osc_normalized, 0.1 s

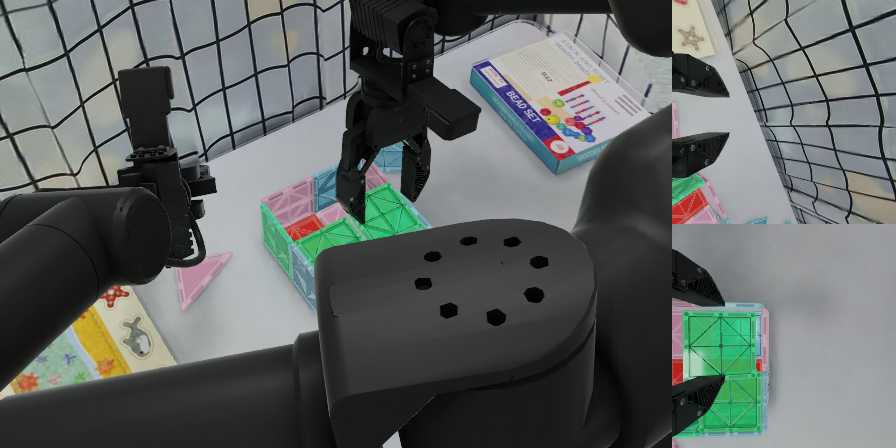R 417 -38 93, -18 11 -98, 0 99 11, 74. L 542 169 160, 69 -32 -64, -42 -91 0, 40. Camera -108 381 872, 53 -36 -77, -56 -83 0

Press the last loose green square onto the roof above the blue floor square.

[-0.011, -0.006, 0.000, -0.002, 0.003, 0.001, -0.18, 0.000, 0.000, 0.000, 0.000, 0.000, 0.000, 0.26]
